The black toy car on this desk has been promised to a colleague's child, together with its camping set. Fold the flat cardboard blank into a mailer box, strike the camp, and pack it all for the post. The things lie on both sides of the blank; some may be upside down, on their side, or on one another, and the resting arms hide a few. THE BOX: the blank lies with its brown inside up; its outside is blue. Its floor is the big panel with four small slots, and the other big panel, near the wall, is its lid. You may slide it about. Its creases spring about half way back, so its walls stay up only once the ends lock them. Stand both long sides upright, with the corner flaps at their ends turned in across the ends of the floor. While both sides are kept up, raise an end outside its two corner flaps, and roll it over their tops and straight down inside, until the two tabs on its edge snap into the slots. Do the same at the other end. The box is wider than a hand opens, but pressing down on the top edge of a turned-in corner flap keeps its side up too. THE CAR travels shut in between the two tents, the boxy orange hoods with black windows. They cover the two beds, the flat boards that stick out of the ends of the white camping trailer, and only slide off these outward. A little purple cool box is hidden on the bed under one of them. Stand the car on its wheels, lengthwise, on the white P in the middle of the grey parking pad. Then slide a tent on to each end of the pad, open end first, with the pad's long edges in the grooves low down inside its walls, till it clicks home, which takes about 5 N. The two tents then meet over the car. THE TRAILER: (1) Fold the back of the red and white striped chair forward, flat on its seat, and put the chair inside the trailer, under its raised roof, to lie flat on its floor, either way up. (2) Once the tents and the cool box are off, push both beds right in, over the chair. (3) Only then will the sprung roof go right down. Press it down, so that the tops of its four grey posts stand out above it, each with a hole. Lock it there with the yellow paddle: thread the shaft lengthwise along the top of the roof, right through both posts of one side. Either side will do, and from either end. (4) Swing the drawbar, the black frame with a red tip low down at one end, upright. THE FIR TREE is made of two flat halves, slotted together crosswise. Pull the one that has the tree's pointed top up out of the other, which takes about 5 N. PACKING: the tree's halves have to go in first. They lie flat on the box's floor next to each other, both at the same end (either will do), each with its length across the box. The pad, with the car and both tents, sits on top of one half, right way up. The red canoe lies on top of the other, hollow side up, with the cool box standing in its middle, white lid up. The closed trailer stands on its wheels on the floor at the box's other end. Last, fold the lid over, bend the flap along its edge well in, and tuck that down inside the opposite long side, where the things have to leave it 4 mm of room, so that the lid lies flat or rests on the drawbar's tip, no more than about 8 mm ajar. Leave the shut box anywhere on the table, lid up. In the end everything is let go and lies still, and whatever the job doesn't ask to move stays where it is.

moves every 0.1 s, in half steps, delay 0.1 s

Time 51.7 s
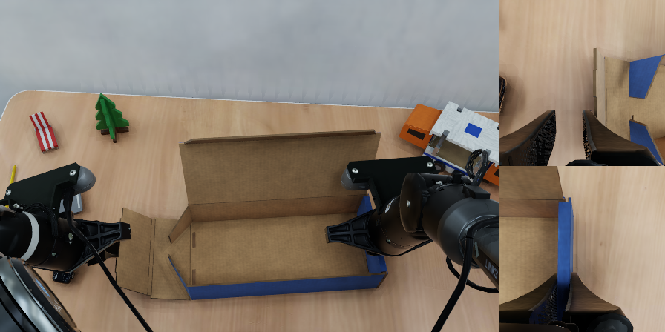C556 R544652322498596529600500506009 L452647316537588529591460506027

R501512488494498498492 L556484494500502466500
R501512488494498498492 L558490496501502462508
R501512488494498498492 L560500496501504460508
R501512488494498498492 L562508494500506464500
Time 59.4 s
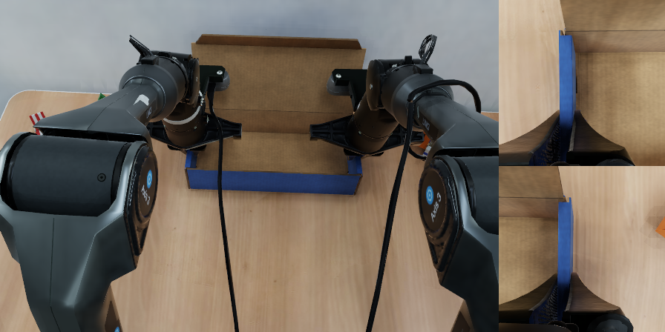C556 R543652360501596527600501496010 L477652363502597524600499496010

R500496506504498498513 L500502506504500500513
R501492508 L498502504
R499490510506500500500
R499488510506500500500
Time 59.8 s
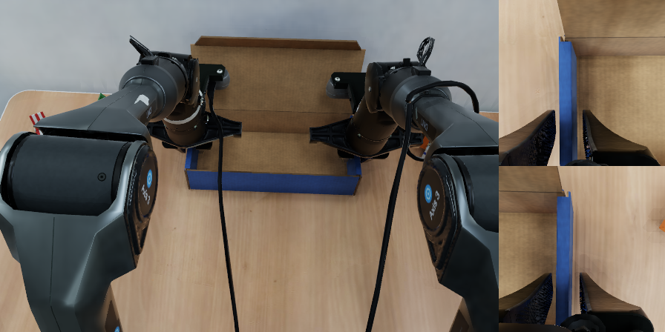C556 R543653360501597526600500496025 L477652364502597526600499496025

R499488512506500500500
R500464504 L500478494
R500442496 L499452490
R499422488 L501430482
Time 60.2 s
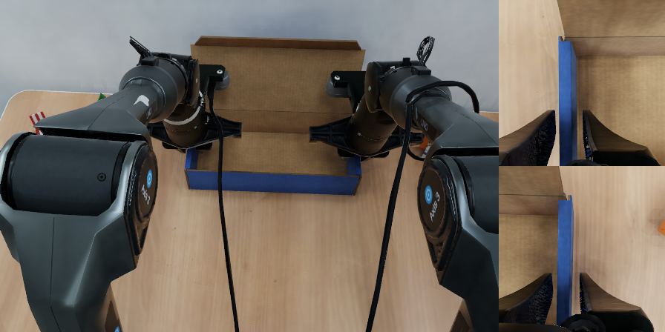C556 R543651360501596528600500496025 L477652363502597526600499496025

R499416482 L503414482
R498420468 L502412472
R499424458 L503416462
R498426444 L502418448
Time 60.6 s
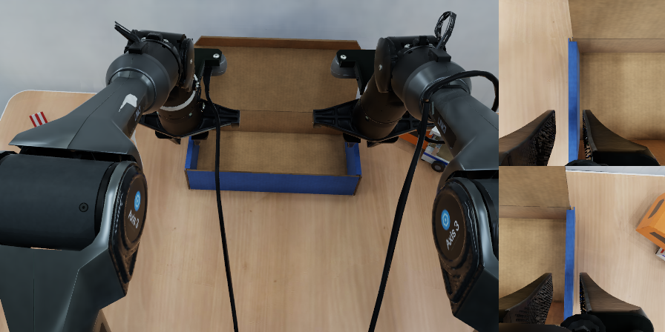C556 R542639358501596530600500496025 L476640360502597526600499496025

R500428434 L504420438498502498500
R498454448 L505448452
R500480468 L506474470
R501498482 L507492483
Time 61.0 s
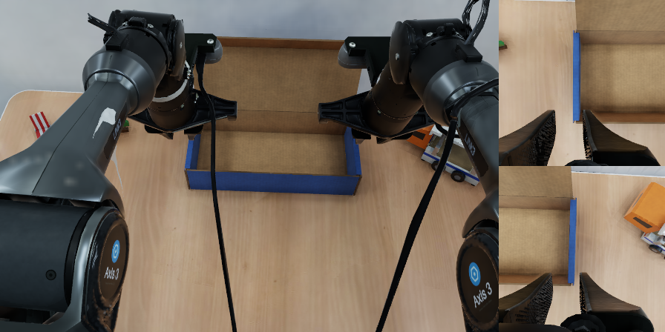C556 R542628351501595531600500497025 L476629353502596527600499497025

R499502488 L507496489
R499500490 L507494489
R499498492 L506494494
R500498496 L504496496
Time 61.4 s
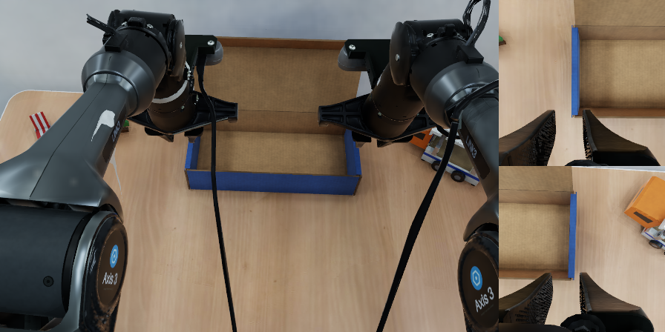C556 R542628349501596529600500497025 L476629352502597526600499497025

hold
hold
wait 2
L450500531502490502509
L402500563504480502509
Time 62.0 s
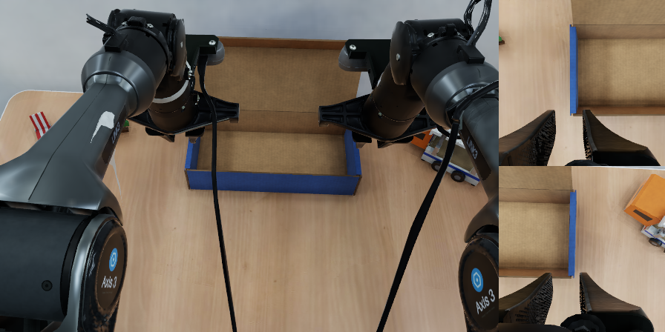C556 R542628349501596529600500496025 L476628351502597526600498496027

L364500589508474501512
L352502596510474501509
L354504598512478503512
L354502598514482503509
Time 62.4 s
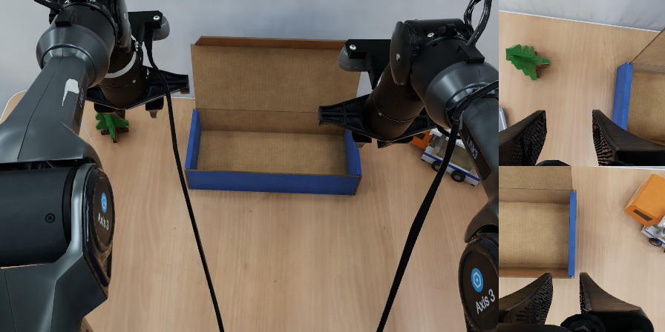C556 R542628349501596529600500496025 L456628364498596529600499509043

L402502569510488503500
L448502538506494502500
L483502517
L493500511
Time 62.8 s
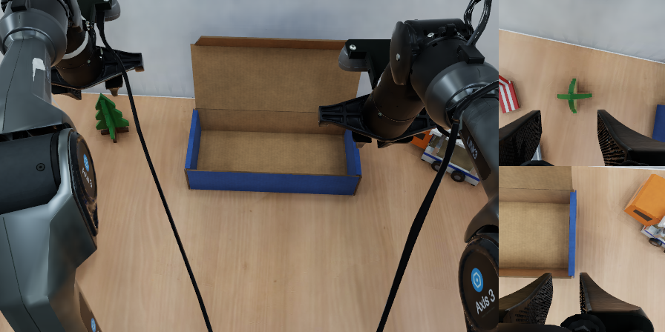C556 R542628349501596529600500496025 L442629373495594533599500515049

L493502509
L493502509
L494502506
L494500504
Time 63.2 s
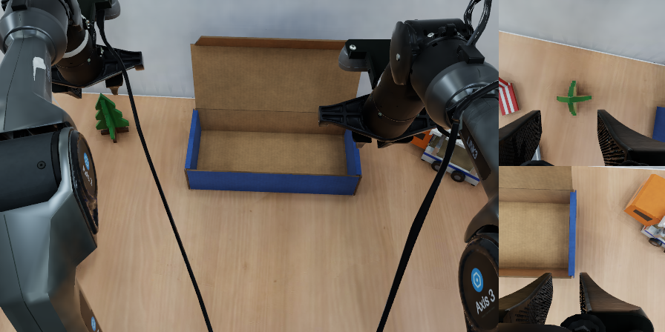C556 R542628349501596529600500496025 L442629374495594533599500515049

L496500502
L498498502
hold
L497520510
L495538514
L495544516
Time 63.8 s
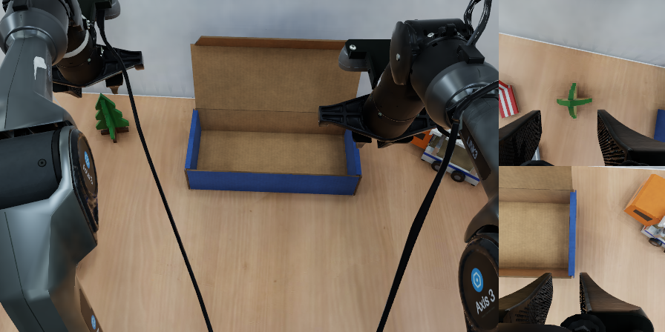C556 R542628349501596529600500496025 L441630375495594534599500516049

L497544510
L498540504
L500534502
L500530500
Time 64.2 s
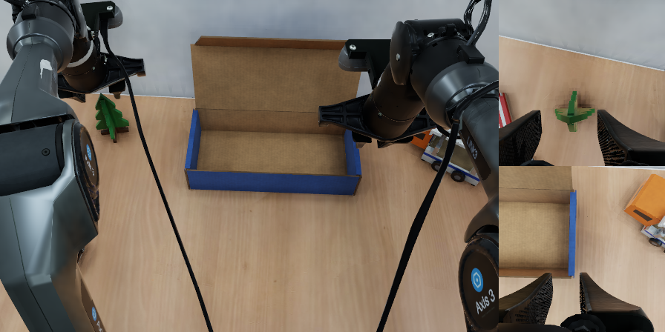C556 R542628349501596529600500496025 L440636378495594535599500516049

L500528500
L500520498
L502520498
L502520498
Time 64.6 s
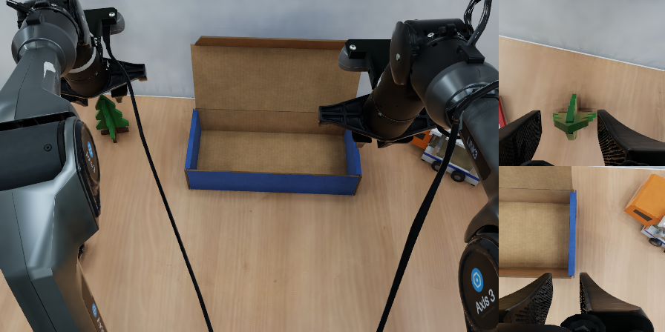C556 R542628349501596529600500496025 L440639379495594535599500516049

L500524498
L502520496
L502516494
L502510494
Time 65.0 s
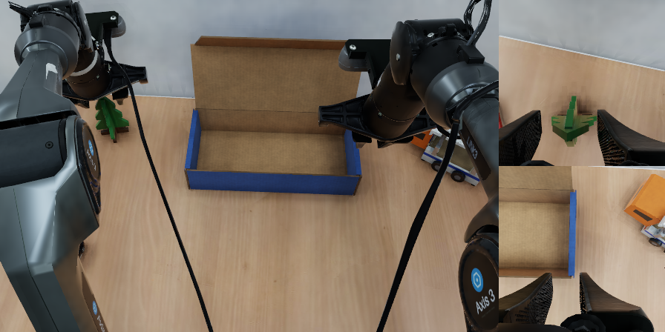C556 R542628349501596529600500496025 L440641380495594535599500516049

L502508494
L501508492
L501508492498500500460
L502506494498502500460
L502502496500500500466
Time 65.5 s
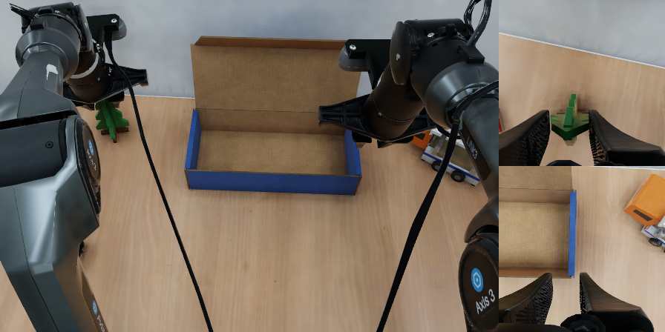C556 R542628349501596529600500496025 L440642379495594534599500516033

L500502498500500500471
L500502498500500500471
L500502498500500500471
hold
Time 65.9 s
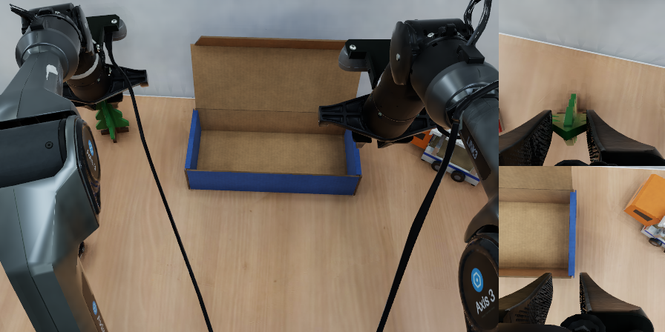C556 R542628349501596529600500496025 L440642379495594534599500515031

hold
hold
hold
R485492487500530524506 L508452495510502501490
R470484474501560546506 L514402493520504503490
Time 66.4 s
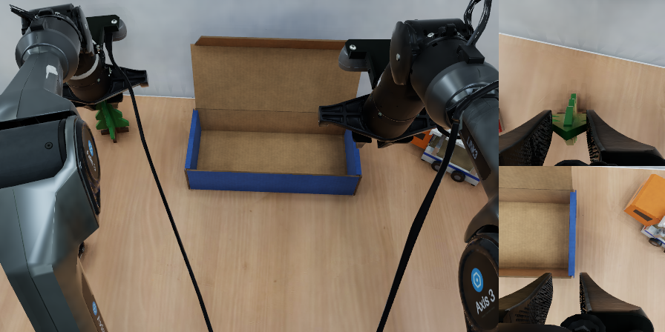C556 R542628349501596529600501495027 L440642379495594535599500515031

R453478461496582564509 L548390471522510495490
R449478457493590573506 L579398451521516487490
R447478457489592575509 L615434426513524479490
R445478458485592577506 L637460417508530473490
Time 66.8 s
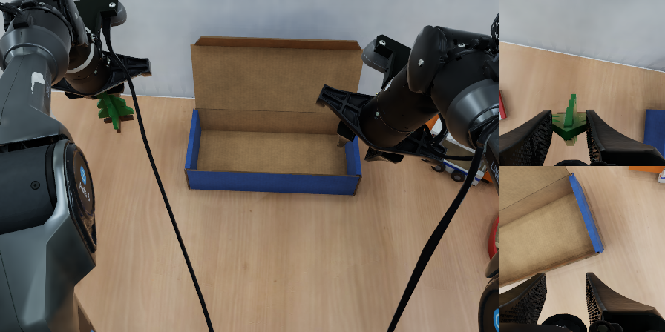C556 R535624342484594530584529455038 L447629372501590543599494511031

R445476462481590577509 L643468414508534471490
R445474464479590578506 L643466414512534471490
R446474466475588578509 L643464414514534471490
R448474465471586578506 L642464412516536471490
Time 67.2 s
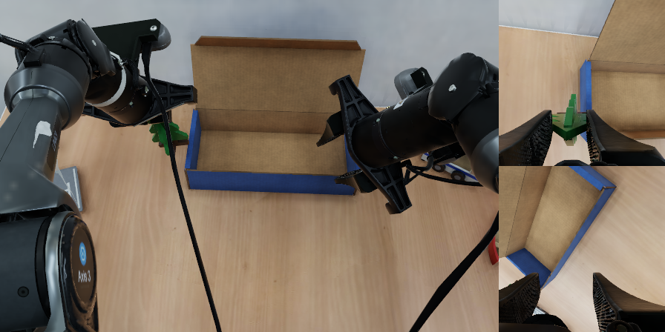C556 R526620334462586534535547419049 L470625356523587543597477493031

R448474465465582579509 L642464412516538471490
R448474465463580581506 L642464412516538471490
R467480480474554556500 L642462410516540471490
R486488495486530529500 L642462410518542471490
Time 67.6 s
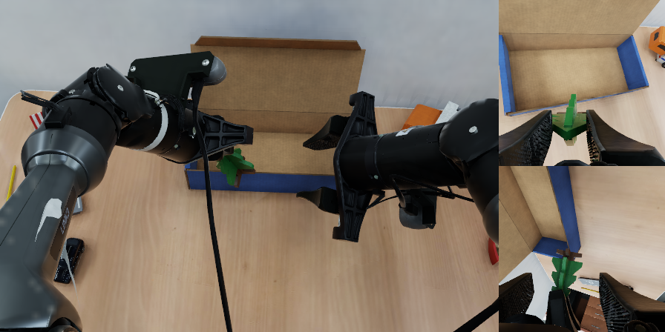C556 R517616327446574539478533408059 L493621340546579540589463472031

R498494504497512510500 L594470442515530479490
R502500506500506504500 L548476475509516489490
R502500506500506504500 L518482497506504496490
R502500506500506504500 L508484501
